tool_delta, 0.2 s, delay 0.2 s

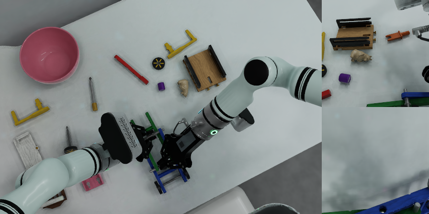R 6 897 80, -57 68 -46, 46 -21 -87, 6. L -26 895 145, 54 76 36, 45 10 -89, 8. Camera 949, 0 97 23, 100 0 0

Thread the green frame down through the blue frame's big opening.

R518502501499501502494 L499506518496500497492
